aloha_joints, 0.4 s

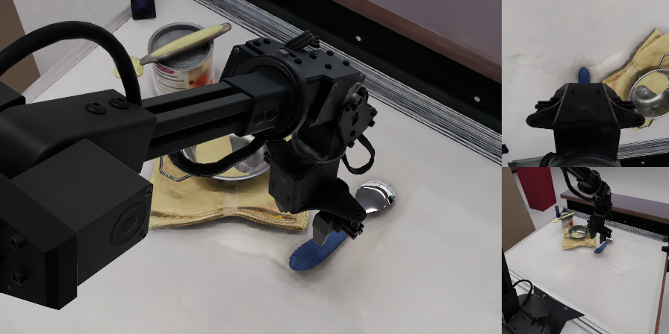R joints -3 17 16 4 57 -173, 327 -17 84, -1 1 -100, 22 98 1, 35. Camera 26 -170 621, 47 33 -82, 57 -82 0
[-0.060, 0.288, 0.286, 0.076, 0.995, -3.027, 0.62]

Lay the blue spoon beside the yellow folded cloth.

done
